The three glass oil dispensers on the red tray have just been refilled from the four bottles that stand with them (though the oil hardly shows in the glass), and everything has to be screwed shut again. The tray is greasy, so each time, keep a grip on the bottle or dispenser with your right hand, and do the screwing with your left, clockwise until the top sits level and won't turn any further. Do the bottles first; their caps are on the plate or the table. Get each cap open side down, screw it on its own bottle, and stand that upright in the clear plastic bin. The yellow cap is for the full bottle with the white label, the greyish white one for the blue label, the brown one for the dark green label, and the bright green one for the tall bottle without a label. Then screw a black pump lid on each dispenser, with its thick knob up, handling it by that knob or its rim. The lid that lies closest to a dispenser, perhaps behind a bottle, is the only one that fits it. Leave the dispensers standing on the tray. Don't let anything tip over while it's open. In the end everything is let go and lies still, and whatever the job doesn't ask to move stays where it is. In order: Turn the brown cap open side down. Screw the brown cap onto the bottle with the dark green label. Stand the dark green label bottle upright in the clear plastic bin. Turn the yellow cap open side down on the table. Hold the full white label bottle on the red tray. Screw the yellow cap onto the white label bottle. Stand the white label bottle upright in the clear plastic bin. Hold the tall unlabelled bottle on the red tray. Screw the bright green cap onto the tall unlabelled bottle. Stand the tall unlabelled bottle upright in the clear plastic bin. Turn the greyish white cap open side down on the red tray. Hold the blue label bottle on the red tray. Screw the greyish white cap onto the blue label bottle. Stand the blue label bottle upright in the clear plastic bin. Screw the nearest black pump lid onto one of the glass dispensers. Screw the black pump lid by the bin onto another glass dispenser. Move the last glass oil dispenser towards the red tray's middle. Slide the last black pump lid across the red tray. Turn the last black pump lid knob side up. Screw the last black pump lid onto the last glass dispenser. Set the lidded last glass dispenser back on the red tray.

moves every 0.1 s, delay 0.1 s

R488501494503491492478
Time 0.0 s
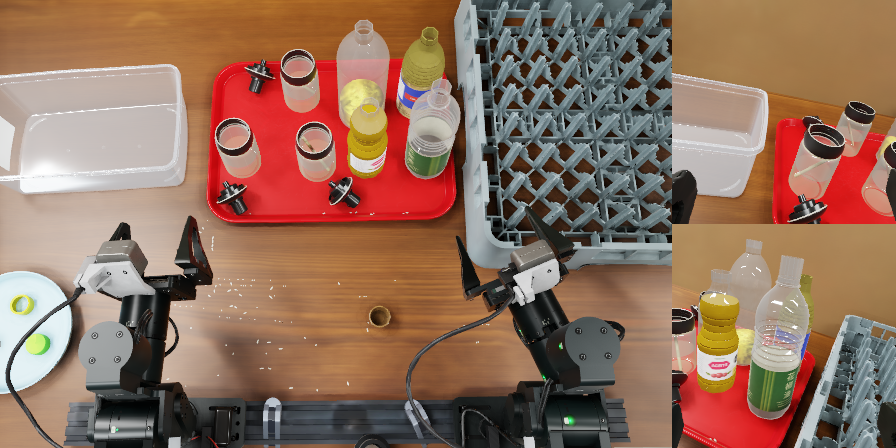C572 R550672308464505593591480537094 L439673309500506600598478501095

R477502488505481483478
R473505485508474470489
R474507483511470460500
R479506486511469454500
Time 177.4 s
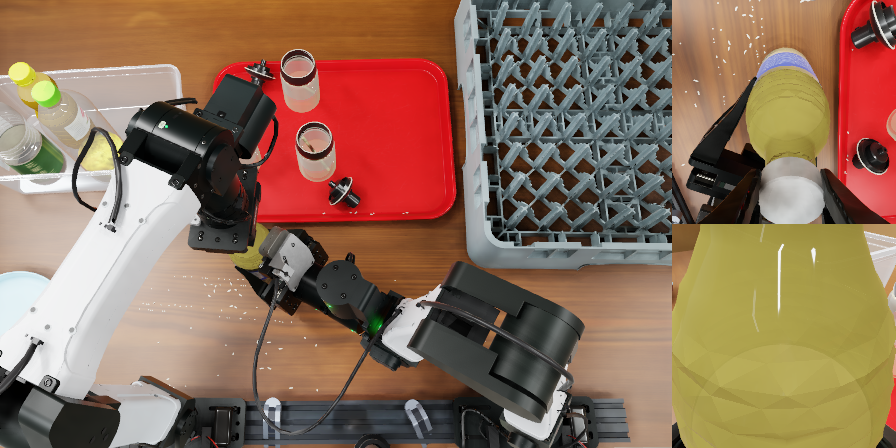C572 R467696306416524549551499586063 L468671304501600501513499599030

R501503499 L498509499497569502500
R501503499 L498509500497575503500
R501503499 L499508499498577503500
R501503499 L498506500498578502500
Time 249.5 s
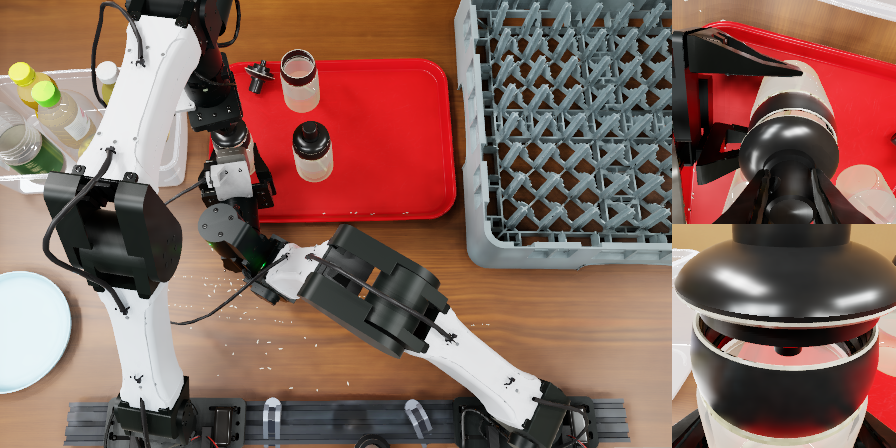C572 R457704351485515598599498516062 L458684349500600498472502596022

L499513501500500500500
L500515499
L500514499
L499515499
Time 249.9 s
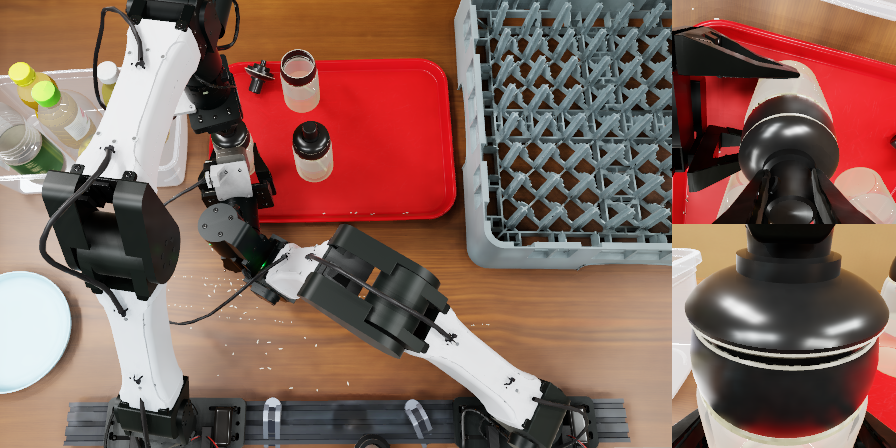C572 R457704351485515598599497516062 L457686350501600499472501596022

L499516499498503501500
L499515499497515501500
L499515500497528502500
L498515500497546502500
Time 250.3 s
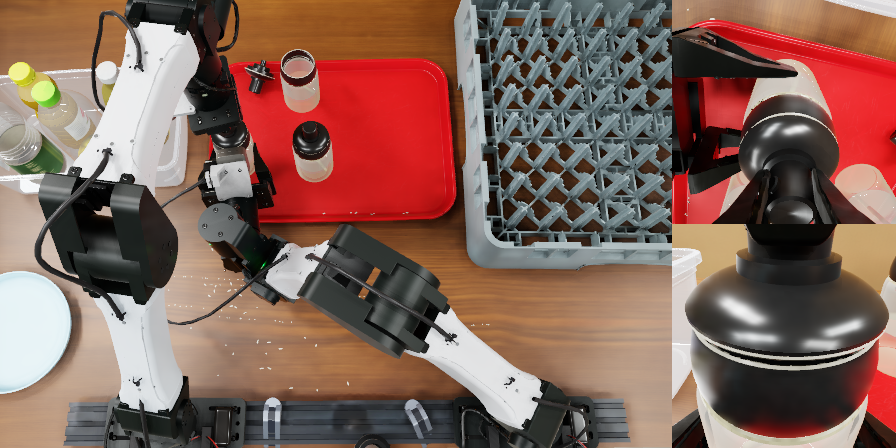C572 R457704351485515598599497516062 L457686350501600501477499597022

L498515500497560502500
L498515500497569502500
L498515500497574502500
L498515501498576503500
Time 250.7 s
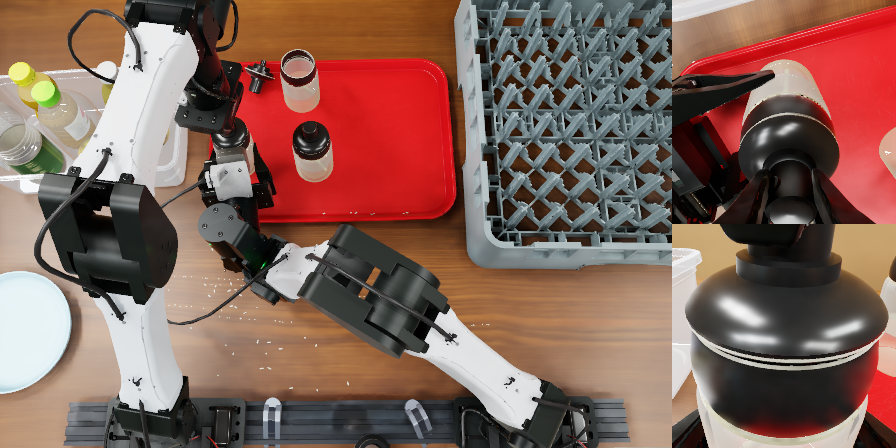C572 R457704351485515598599497516062 L457686350502600501530498595022

L497515501498577503500
L497515501497578503500
L497512501498578503500
L498512501498578503500
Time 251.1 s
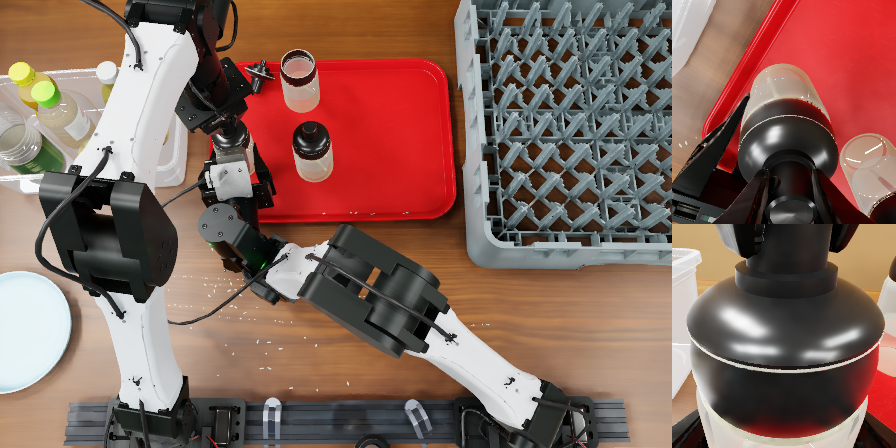C572 R457704351485515598599497516062 L456687350502600501586498551022

L497512501498578504507
L497512501498578504500
L497512501498579504500
L497512501498579504500
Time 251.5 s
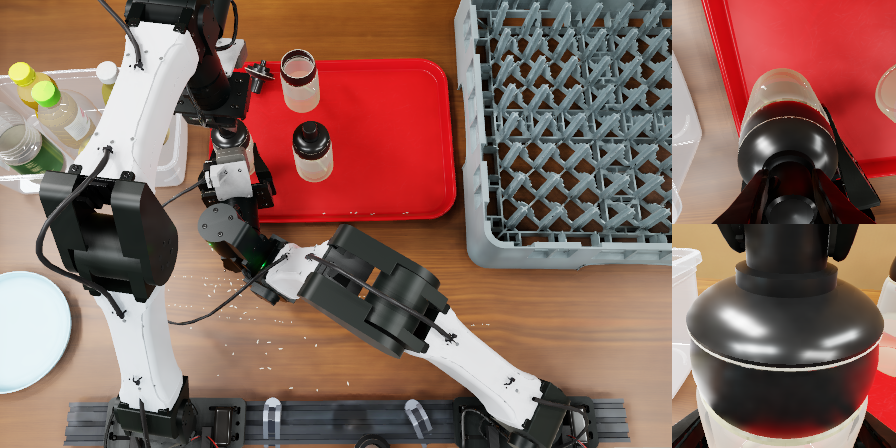C572 R457704351485515598599497516062 L456687351503600502598497481022

L497512501498579505500
L497512501499579505500
L497512502499579505500
L497512501499579505500
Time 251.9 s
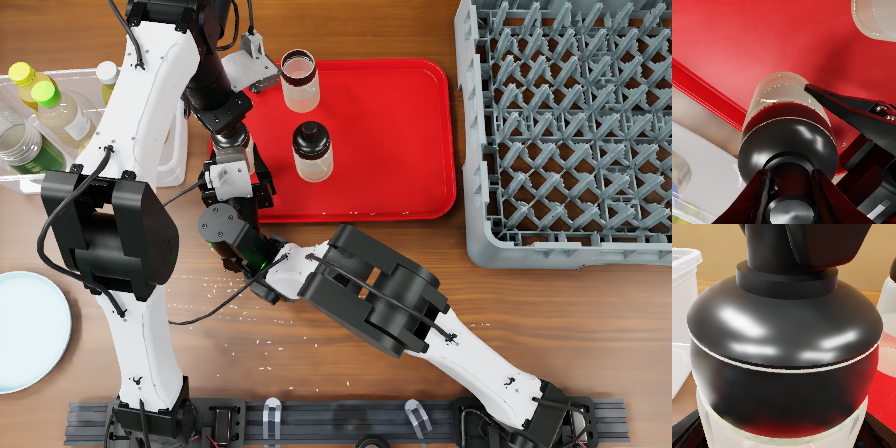C572 R457704351485515598599497516062 L457687352504600501560498420022

L497511502499579505500
L497511502499578505500
L497510502500576505500
L497510502500563505500
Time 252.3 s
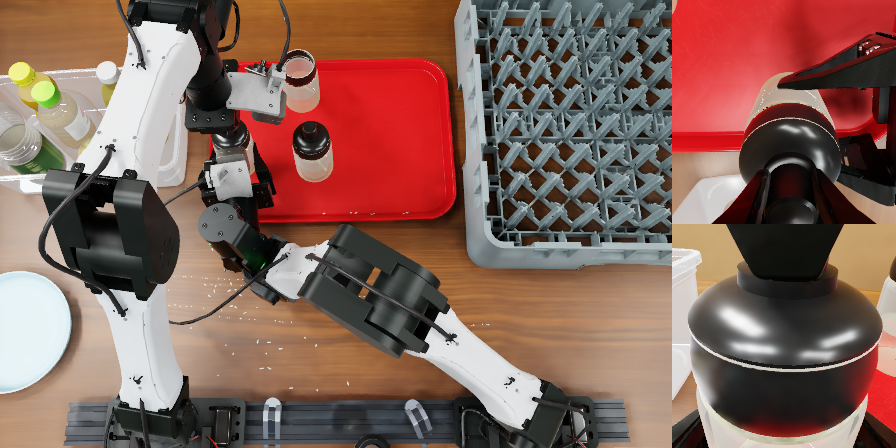C572 R457704351485515598599498516062 L457687352504600500493500400022

L497510502499550505500
L497510502499533505500
L496510502499521505500
L496510502499514505500
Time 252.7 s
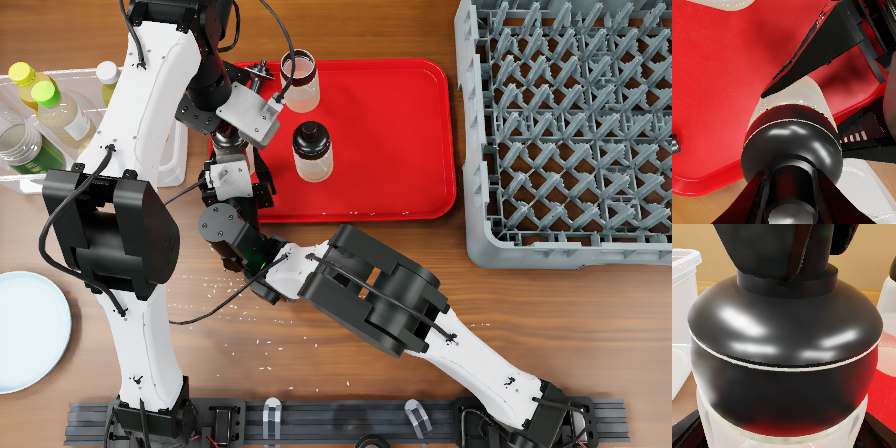C572 R457704351485515598599498516062 L458687352505600499453501412022

L497510503499510505500
L497510503499507505500
L497510503499506505500
L496509503499504504500
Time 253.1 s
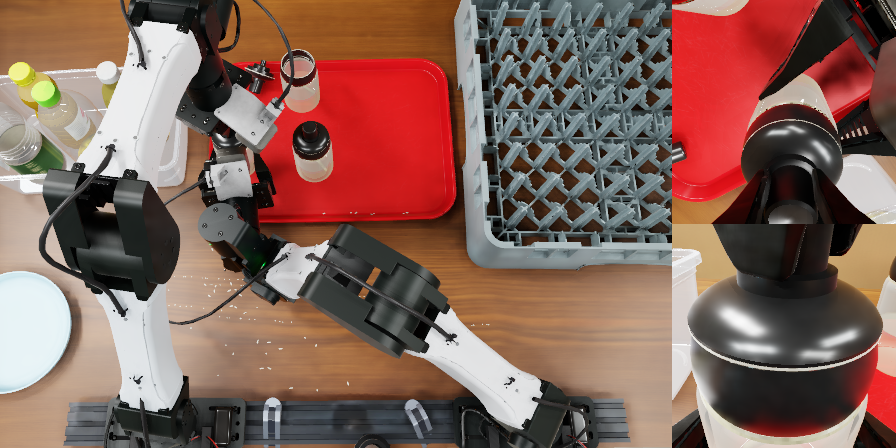C572 R457704351485515598599498516062 L458687352504600499447501415022

L496509503499504504500
L497509503499503504500
L497509503499503504500
L496509503499502504500
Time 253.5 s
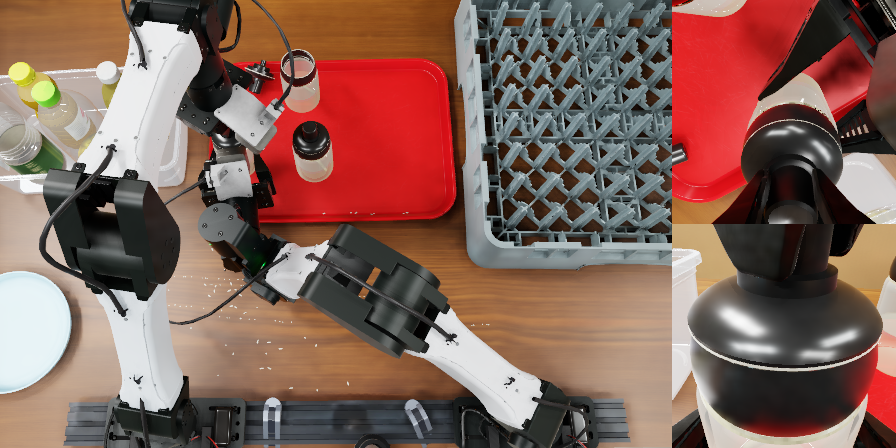C572 R457704351485515598599498516062 L458687352504600499446501416022

L496509503499502504500
L497509503499502504500
R500500500500500499529 L497509503499502504520
R501501500500500499529 L497509503499502504520
R501501500500500499524 L496510501498501504512
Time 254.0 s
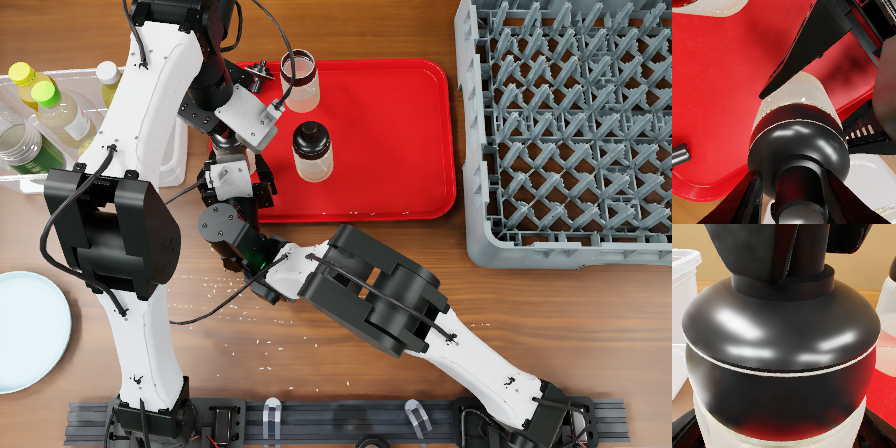C572 R457704351485515598599498516078 L458687352503600500445502417036

L497510500498501503500
L498510500498500502500
L498510499497500502500
L498510499497500502500
R500501500 L498509499497500502500
R501501499500501500500 L498509500498500502500
R504498494 L497502500498498502500
R508496488500503500500 L496495501499496502500
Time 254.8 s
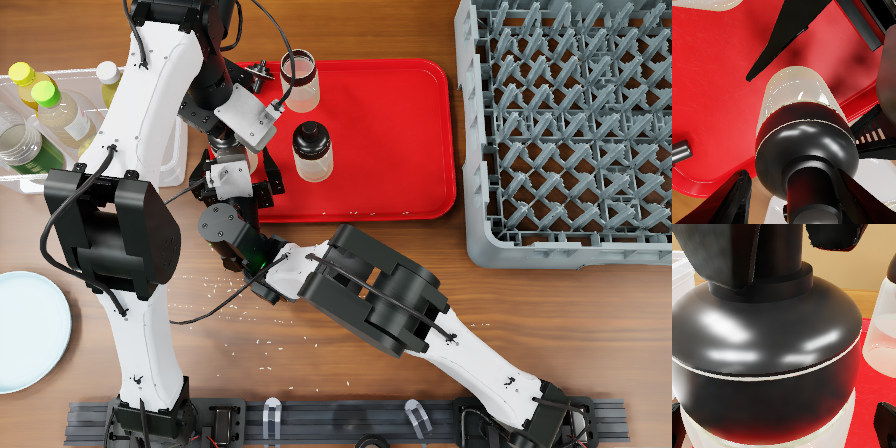C572 R457704351485514598599498515090 L458687353503600501444502417042

R510486478 L486484497500489502500
R508471467501501502500 L476472493501481501500
R503447464502499505500 L459460486505470500500
R502434467502499506500 L447452481509462499500
